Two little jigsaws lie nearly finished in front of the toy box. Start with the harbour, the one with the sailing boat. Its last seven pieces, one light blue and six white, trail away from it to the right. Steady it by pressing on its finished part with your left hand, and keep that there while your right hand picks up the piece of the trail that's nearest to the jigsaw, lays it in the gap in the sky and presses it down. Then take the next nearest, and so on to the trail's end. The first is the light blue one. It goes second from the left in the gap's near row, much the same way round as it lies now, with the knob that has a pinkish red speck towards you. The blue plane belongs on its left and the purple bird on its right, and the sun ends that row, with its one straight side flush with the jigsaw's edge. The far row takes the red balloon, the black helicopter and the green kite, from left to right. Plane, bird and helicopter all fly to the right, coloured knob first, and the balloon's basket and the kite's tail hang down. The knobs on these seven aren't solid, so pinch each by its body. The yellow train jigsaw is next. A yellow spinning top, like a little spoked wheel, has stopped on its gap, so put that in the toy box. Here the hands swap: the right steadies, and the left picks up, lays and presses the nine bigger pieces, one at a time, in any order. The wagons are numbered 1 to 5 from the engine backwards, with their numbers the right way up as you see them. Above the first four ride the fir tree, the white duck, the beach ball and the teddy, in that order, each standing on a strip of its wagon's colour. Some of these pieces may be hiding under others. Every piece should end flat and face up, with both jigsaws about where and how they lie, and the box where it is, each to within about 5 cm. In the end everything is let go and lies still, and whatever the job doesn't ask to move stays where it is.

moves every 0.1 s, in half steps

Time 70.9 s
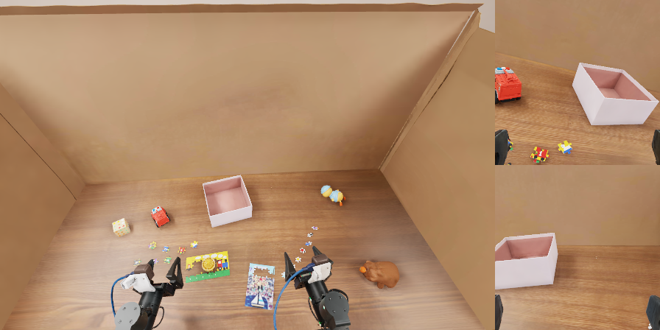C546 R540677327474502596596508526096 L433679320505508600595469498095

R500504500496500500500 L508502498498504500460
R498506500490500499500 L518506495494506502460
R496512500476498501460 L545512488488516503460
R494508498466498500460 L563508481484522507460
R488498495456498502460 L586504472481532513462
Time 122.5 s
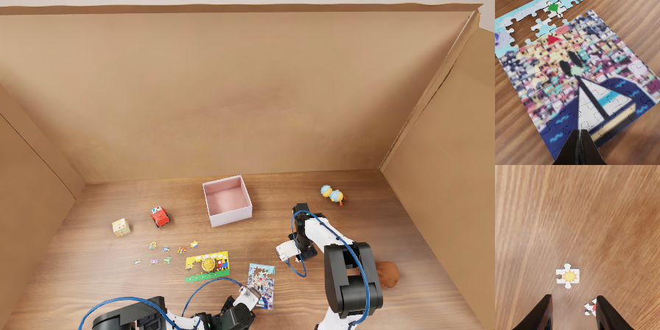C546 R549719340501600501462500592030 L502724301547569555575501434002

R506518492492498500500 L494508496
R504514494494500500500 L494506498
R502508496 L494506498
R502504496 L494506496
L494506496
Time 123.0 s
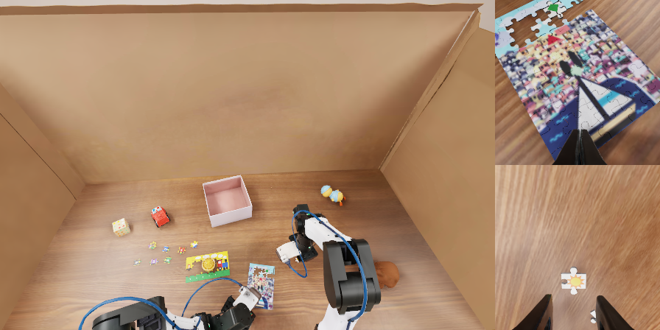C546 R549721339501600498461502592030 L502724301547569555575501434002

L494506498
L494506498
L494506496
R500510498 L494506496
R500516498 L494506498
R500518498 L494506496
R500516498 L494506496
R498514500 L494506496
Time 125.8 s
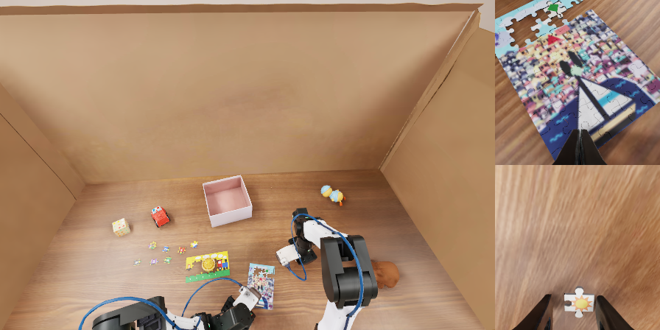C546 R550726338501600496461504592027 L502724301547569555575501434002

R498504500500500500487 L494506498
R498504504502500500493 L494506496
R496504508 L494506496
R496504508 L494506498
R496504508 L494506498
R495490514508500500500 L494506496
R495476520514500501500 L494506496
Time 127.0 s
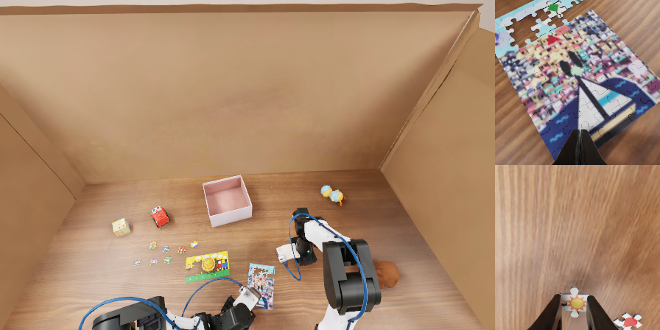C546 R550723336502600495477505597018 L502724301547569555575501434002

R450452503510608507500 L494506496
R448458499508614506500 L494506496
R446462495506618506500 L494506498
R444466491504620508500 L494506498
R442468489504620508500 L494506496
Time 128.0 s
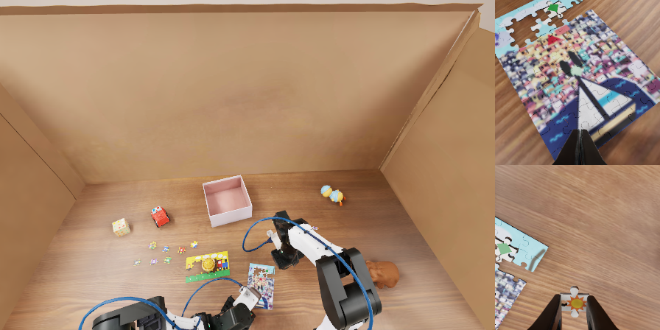C546 R531717328497600494593505537018 L502724301547569555575501434002

R445484477496618504500 L494506496
R453488480498590502500 L494506496
R461490482498566502500 L494506498
R471498486502540500500 L494506498
R476506493506524500500 L494506496
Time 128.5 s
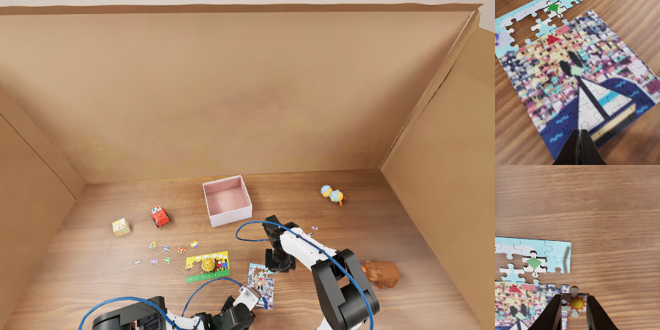C546 R525718324496600492600504493018 L502724301547569555575501434002

R480508495506512500500 L494506496
R484506499506508498500 L494506496
R486502501506504500500 L494506498
R490500501 L494506498
R492498502 L494506496
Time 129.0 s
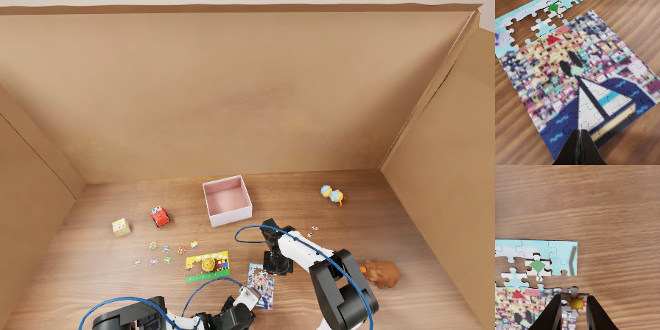C546 R524720323495600493599504490018 L502724301547569555575501434002

R492496502 L494506496
R492496504 L494506496
R492496504 L494506498
R494494504 L494506498
R496494502 L494506496
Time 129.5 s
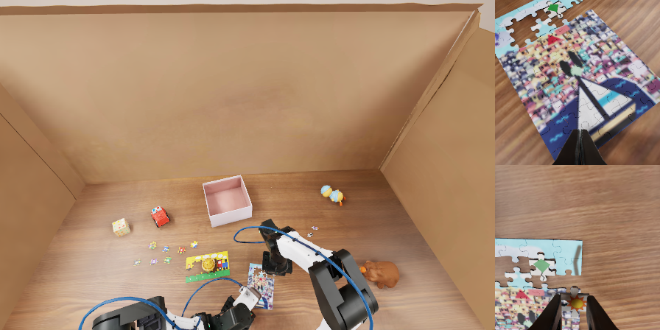C546 R523720323495600494599504490018 L502724301547569555575501434002

R498494504 L494506496
R500496504 L494506496
R500496504 L494506498
R500496502 L494506496
R500496502 L494506496
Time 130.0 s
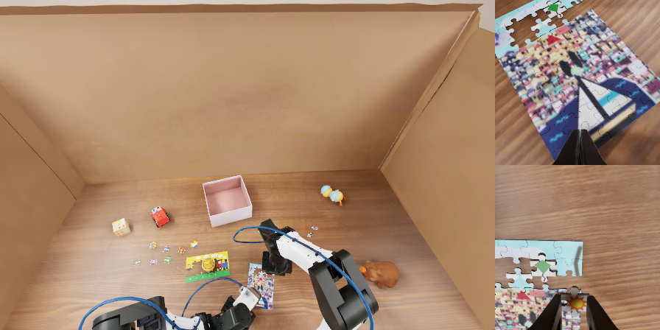C546 R522720324496600495599504489018 L502724301547569555575501434002

L494506496
L494506496
L494506496
R498506500500500498500 L494506496
R496512498 L494506496
R496516496500500496500 L494506498
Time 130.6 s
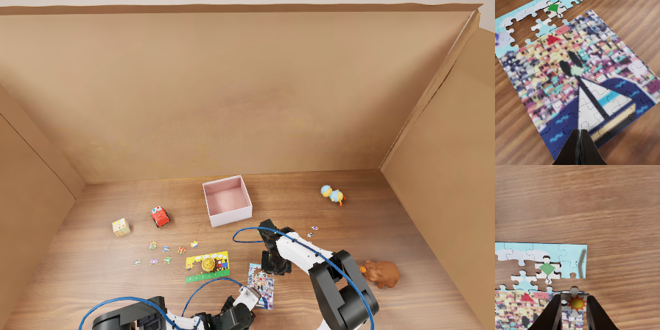C546 R522720324496600497599504490018 L502724301547569555575501434002

R498520492 L494506496
R500522492498502494500 L494506496
R500524492498502494500 L494508496
R503524490496502494500 L494506498
R503524490494502494500 L494506496
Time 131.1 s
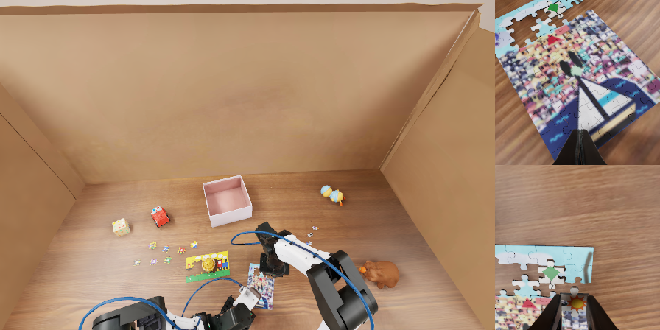C546 R521721324497600500599503490018 L502724301547569555575501434002

R504522492494502494500 L494506496
R502522492494500494500 L494506496
R504520492494500496500 L494506496
R505520490494500496500 L494506496
R505520490492500496500 L494506496
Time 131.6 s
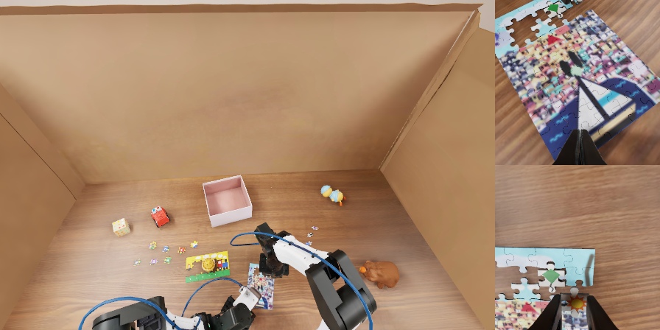C546 R521722324497600500599503490018 L502724301547569555575501434002

R505518490492500496500 L494506496
R504518492494500496500 L494506498
R504516492494500496500 L494506496
R504512494 L494506496
R502508496 L494506496
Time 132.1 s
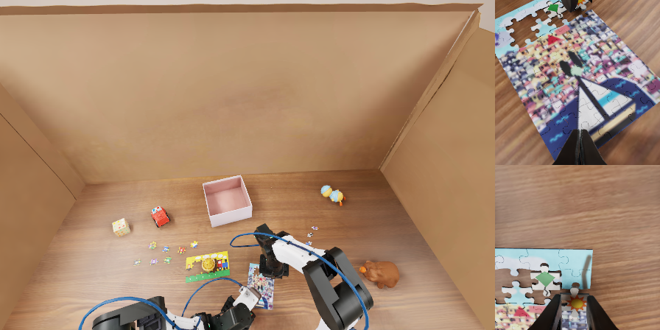C546 R521724323499600498599501490018 L502724301547569555575501434002

R502504498 L494506496
L494506496
L494506496
L494506498
L494506498
L494508496
L494506496
R502490504498502502500 L494506496
R502480508498502504500 L494506496
R503470512498500508500 L494506496
R501460518499500510500 L494506496
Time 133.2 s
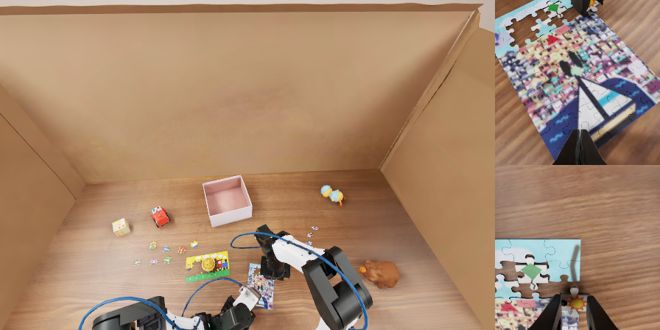C546 R523724321501600494599498489018 L502724301547569555575501434002

R497460522503500512500 L494506496
R491464524507498512500 L494506496
R485474521509498511500 L494506496
R483482521510498509500 L494506496
R483488519510498509500 L494506496
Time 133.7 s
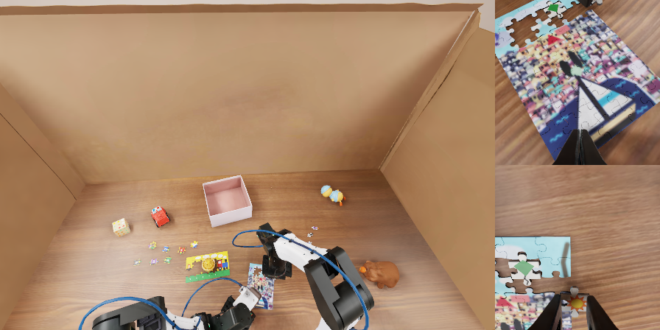C546 R524723321501600493599498489018 L502724301547569555575501434002

R483494517510500507500 L494506496
R483498511508500506500 L494506496
R488502503 L494506498
R492504500502500502500 L494506498
R492504500 L494506496
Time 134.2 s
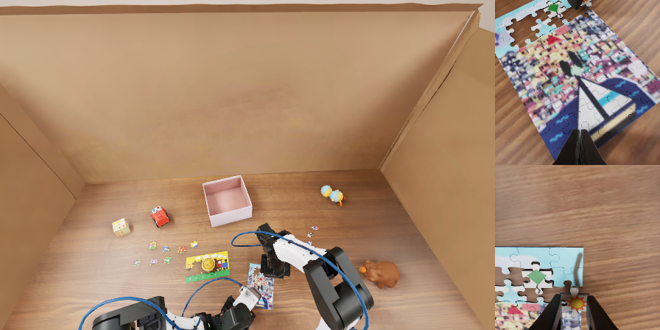C546 R522724323499600496599500489018 L502724301547569555575501434002

R492504500 L494506496
R494504500502500500500 L494506496
R496502500 L494506496
R496502500 L494506498
L494506496
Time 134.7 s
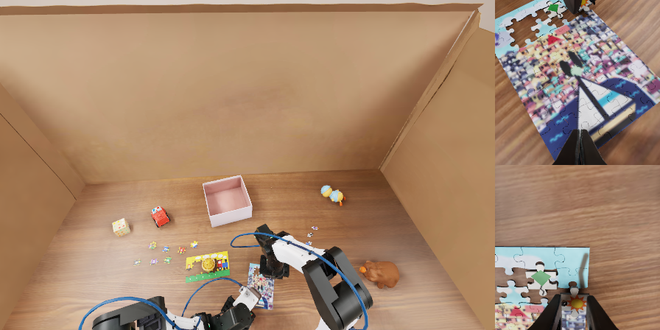C546 R521724323499600497599500489018 L502724301547569555575501434002

L494506496
L494506496
L494508496
L494506496
L494506496
L494508496
L494508496
L494506496
L494508496
L494508496
L494506496
L494508496
R500500500500500500507 L494506496
R500500500500500500507 L494506496
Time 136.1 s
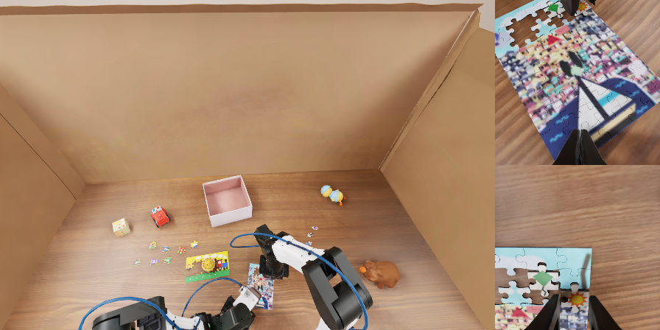C546 R521724323499600497599501489022 L502724301547569555575501434002

L494506496
L494506496
R498494502502500500500 L494506496
R498488506506500502500 L494506496
R498488506 L494508496
R498488506 L494506496
R498488506 L494506496
R498486506 L494508496
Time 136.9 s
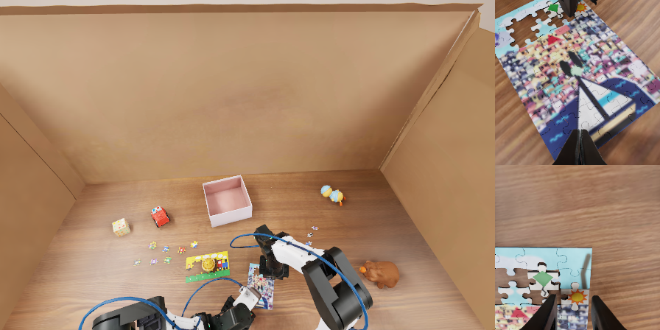C546 R521724323499600498599501489024 L502724301547569555575501434002

R498488506 L494506496
R498490504 L494508496
R500496502 L494506498
L494508496
L494506496
L494508496
L494506498
L494508496
L494506496
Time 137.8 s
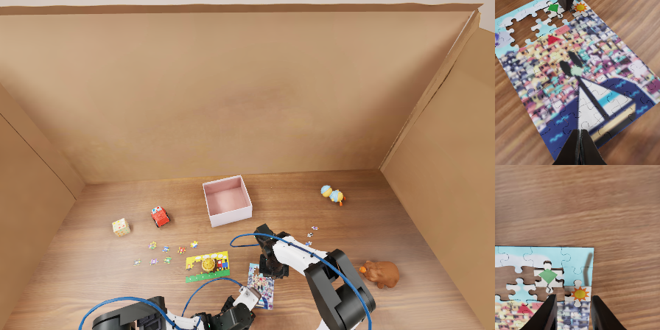C546 R521723323498600500599502489024 L502724301547569555575501434002

R500500500500500500481 L494506496
R500500500500500500481 L494508496
R500500500500500500493 L494506496
L494506496
L494506496
L494506498
R500504500498500500500 L494506496
R502508498 L494508496
R502512498496500498500 L494506498
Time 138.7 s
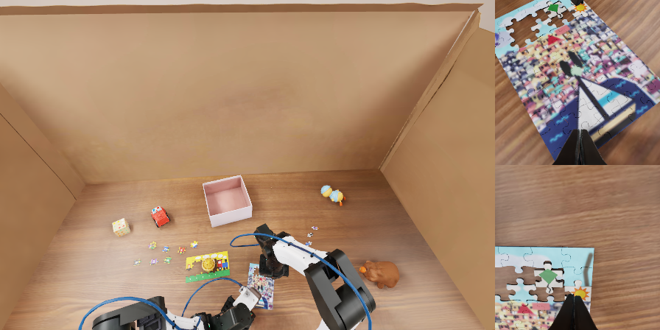C546 R521723323498600500599502489001 L502724301547569555575501434002

R504516494494500498500 L494506496
R504518494492500496500 L494506496
R506522492490500495500 L494506496
R507526490490500495500 L494506496
R507526490490500495500 L494506496
R507524490490500495500 L494506496
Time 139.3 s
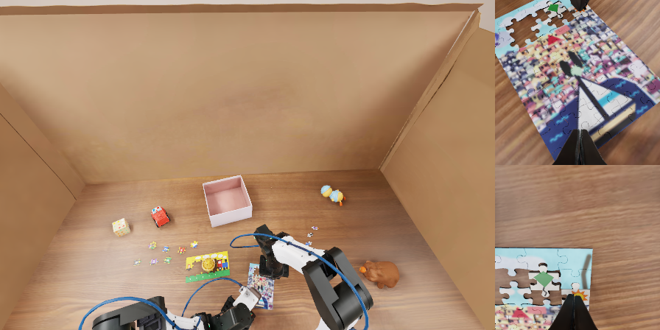C546 R521725323499600498599500489001 L502724301547569555575501434002

R507522490492502496500 L494506496
R504518492492502496500 L494506496
R504516494492500496500 L494506498
R504516494494500496500 L494506496
R504516494494500498500 L494506496
R500498502500500500500 L494506496
R495482510508500504500 L494506498
R493474512510500507500 L494506498
R493468514512500507500 L496504498
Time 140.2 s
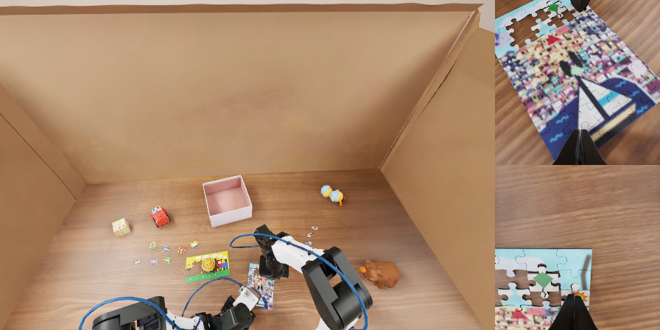C546 R521724323499600498599501489001 L502724301547569555575501434002

R493472514510500507500 L498504498
R495480510508500504500
R498486508506500504500
R498486508506500504500
R498486508506500504500
R496486506506500504500
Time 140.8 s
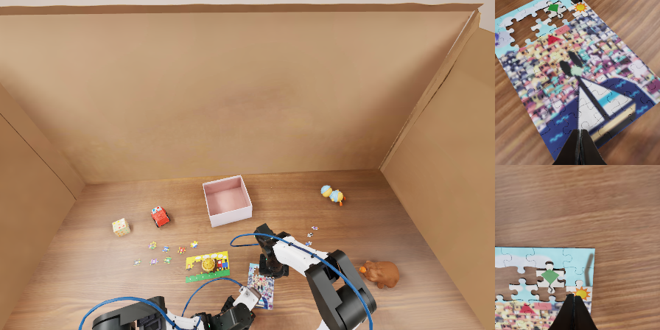C546 R520722324497600501599503489001 L502724301547569555575501434002

R498488506
R498494502
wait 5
R504490502498498500500
R506480504498496500500
R525466525500472498529
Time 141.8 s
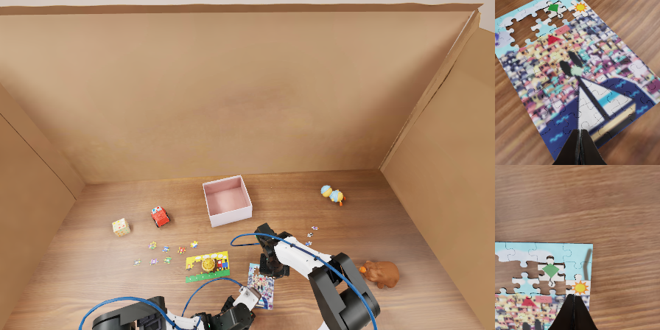C546 R522721323498600501599502490009 L502724301547569555575501434002

R543454550502448498529
R564452579504422498514
R577458592504400498500
R587476591500388496500
R590494585496380494500
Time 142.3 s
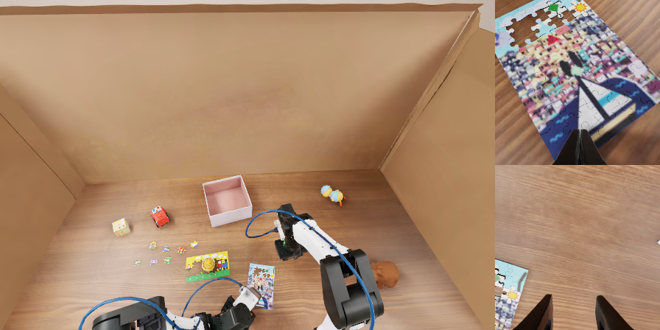C546 R538713338498600501595501532030 L502724301547569555575501434002

R588510575494376494500
R584518571494376496500
R569528550494390498500
R556534535494404498500
R535534518496434500500
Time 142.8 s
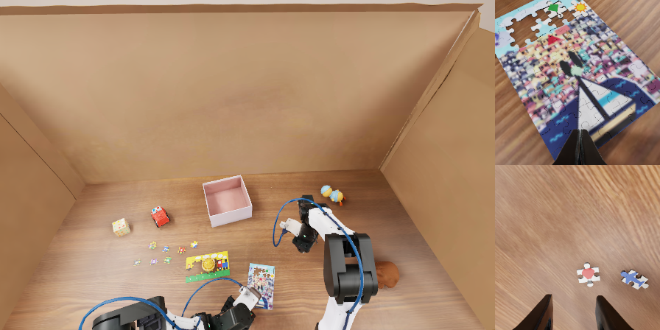C546 R552717346500600497562502579030 L502724301547569555575501434002

R519530515498460500500
R510522509498478500500
R506518502496488500500
R506518498494492500500
R506518496494496500500
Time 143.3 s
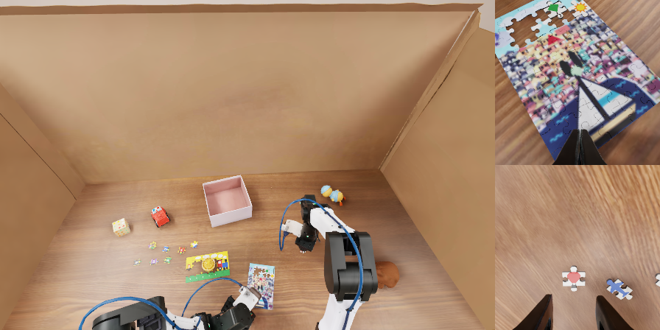C546 R554718348500600499548501588030 L502724301547569555575501434002

R506518498494498500500
R504518496494498500500
R504514498
R502506500
hold
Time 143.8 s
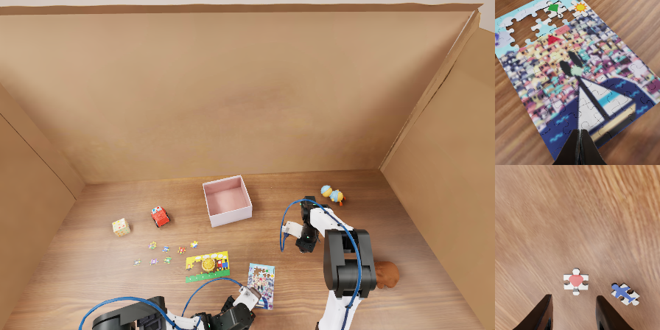C546 R555721348500600497547503588030 L502724301547569555575501434002

hold
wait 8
R500508502
R500516502
R502518500
R500520492
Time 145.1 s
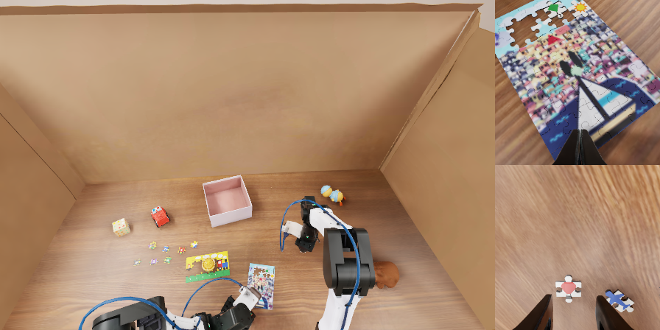C546 R555722349500600498547501588030 L502724301547569555575501434002

R501520488
R501520484
R501520480494500500500
R499522478492500500500
R499520478492500500500
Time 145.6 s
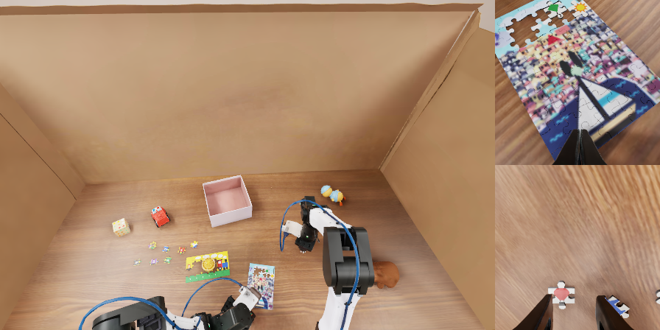C546 R555723350500600499547501588030 L502724301547569555575501434002

R499522478492500500500
R499524478492500500500
R499522478494500500500
R499518476494500500500
R499514476494500500500
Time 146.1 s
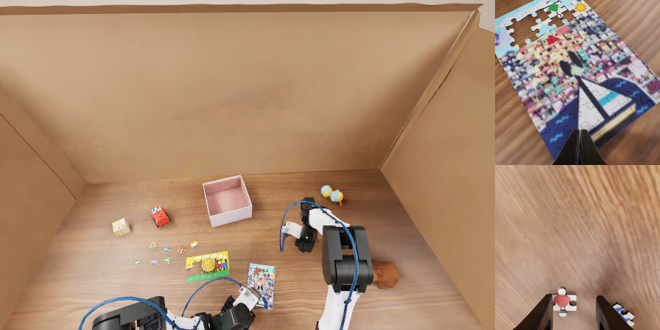C546 R555725350500600498547501588030 L502724301547569555575501434002

R499512478494500500500
R499512480
R499512480
R499508484
R499508484
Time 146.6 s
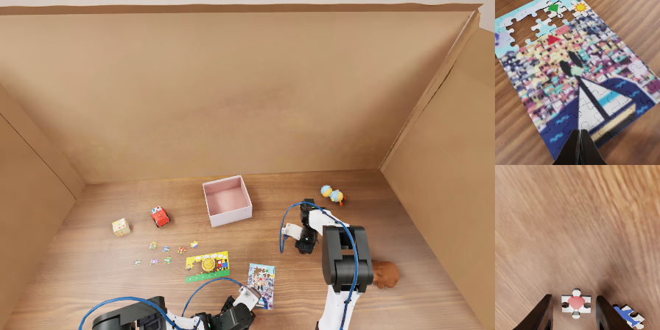C546 R555726349500600497547503588030 L502724301547569555575501434002

R499504490
R499504490
R499504490
R499504490
R499504490
R499504490
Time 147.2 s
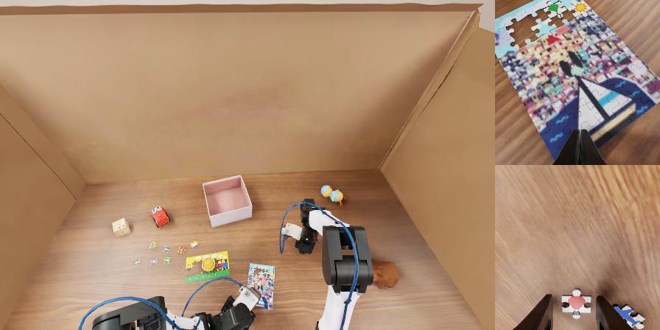C546 R555726349500600497547502588030 L502724301547569555575501434002

R499504490
R500504492
R500504494
R498504494
R498504494
R500504494
R500504494
R500504494
R500504494
R500504494
R500504494
R500504494498500500487
R500504494498500500487
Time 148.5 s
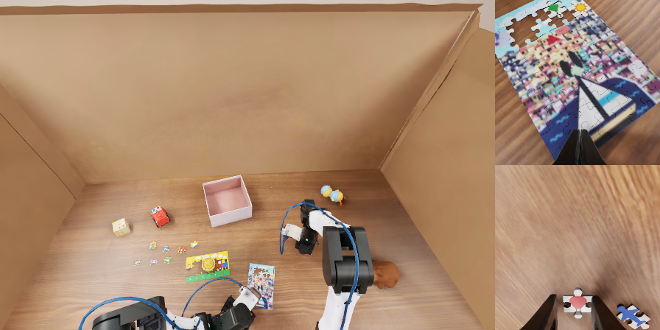C546 R555726348499600497547503588024 L502724301547569555575501434002

R502504498498500498493
R504504502
R504504502
R504504502
R506490506504500496500
R505478512508500496500
R497466510508508498500
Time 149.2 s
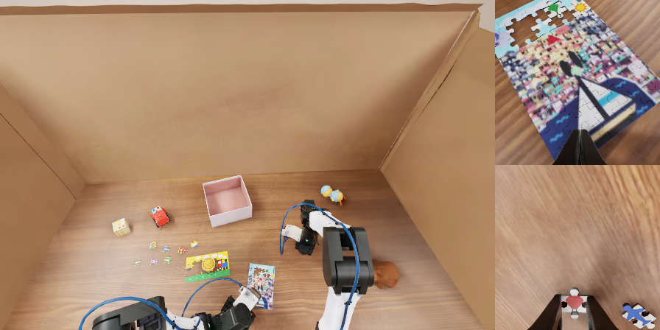C546 R555726347499600496547504588018 L502724301547569555575501434002

R488454507508516498500
R452442499508548502500
R418434494510574505500
R385440484508596506500
R373448475506610508500
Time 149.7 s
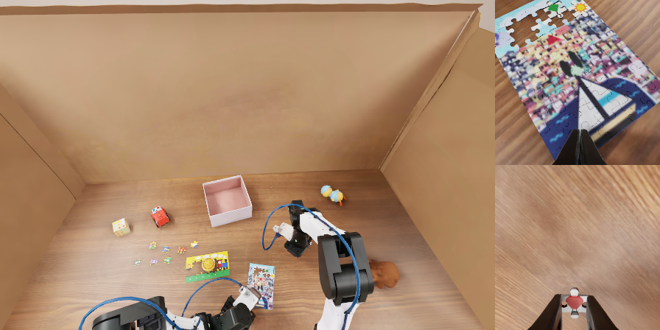C546 R543720342500600495572503570018 L502724301547569555575501434002

R363458469502618508500
R360462467500622508500
R362468467500622508500
R363470469500620508500
R391474480502594508500
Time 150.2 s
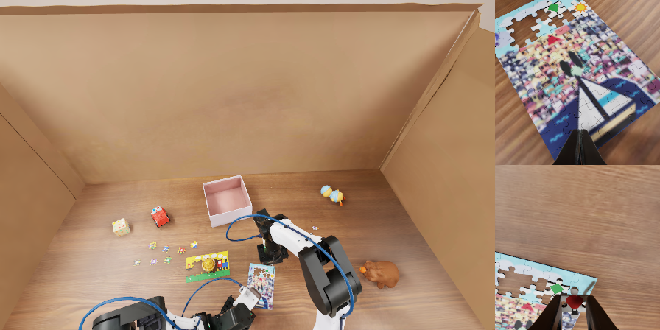C546 R520719332499600491598502519018 L502724301547569555575501434002

R414476492504570508500
R442486507506544506500
R455496514508526504500
R465500516508514504500
R471500517510508505500
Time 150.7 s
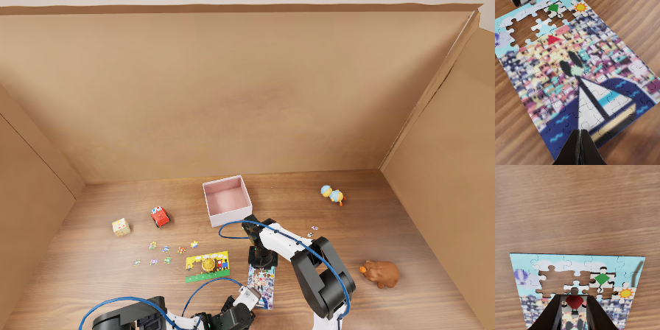C546 R511720328498600492600501490018 L502724301547569555575501434002

R477498515508504504500
R482496509506502502500
R483494511
R483494511
R485494511
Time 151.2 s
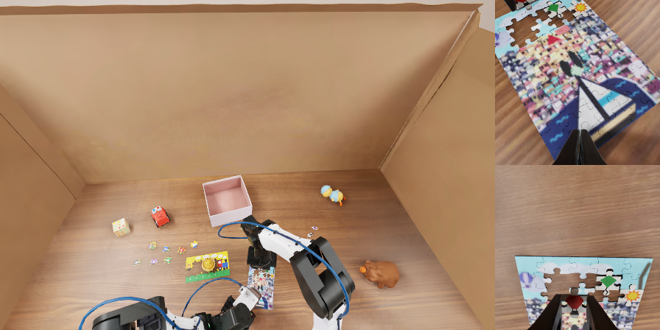C546 R510720328497600493599502489018 L502724301547569555575501434002

R485494513
R487494511
R489492511
R491492512
R491492514
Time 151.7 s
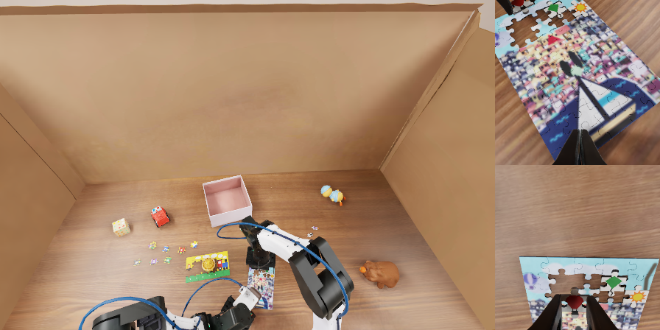C546 R509721328497600494599502489018 L502724301547569555575501434002

R491492512
R494494508
R498496504
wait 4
R498504498
R496510498500500498500
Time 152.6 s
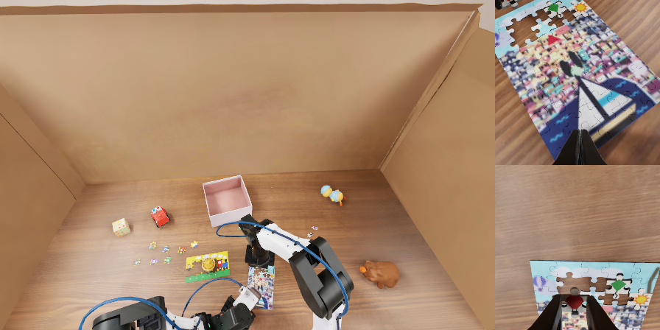C546 R508720330497600495599503489018 L502724301547569555575501434002

R496516496
R496520494500502496500
R498518492
R503520488500502494500
R505520486
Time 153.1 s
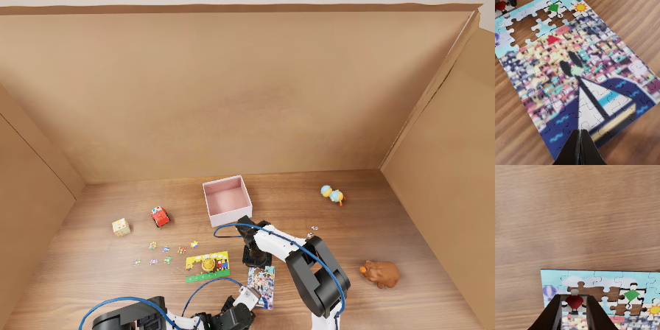C546 R506721331497600498599503489018 L502724301547569555575501434002

R509520484498500494500
R511522481496500494500
R513522481494502494500
R515522477494502494500
R515520477494502494500
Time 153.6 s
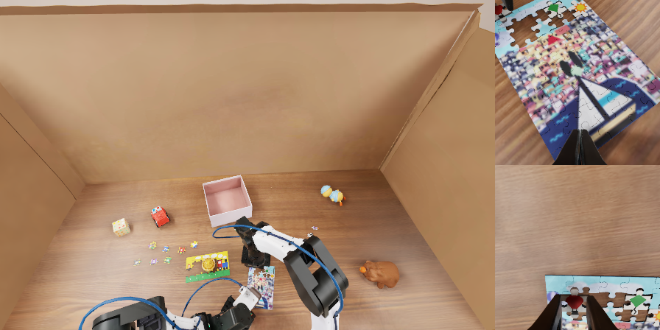C546 R505722331497600500599503489018 L502724301547569555575501434002

R515518479494500494500
R515516479494500496500
R515516479494500496500
R511514483494500496500
R504506492
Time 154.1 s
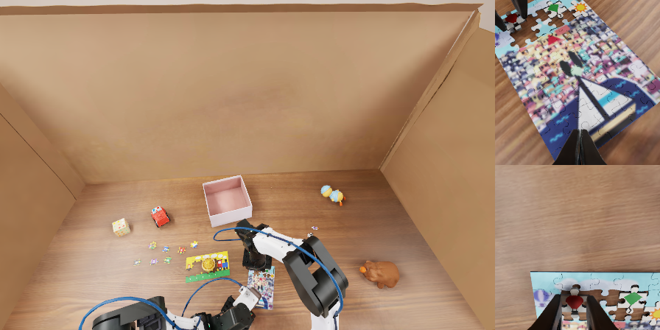C546 R507724329499600498599500489018 L502724301547569555575501434002

R502504496
R502502496
R502502496
R502502496
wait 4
R502490506500500502500
R501480510498500504500
R503470512498500506500
R501458518499500510500
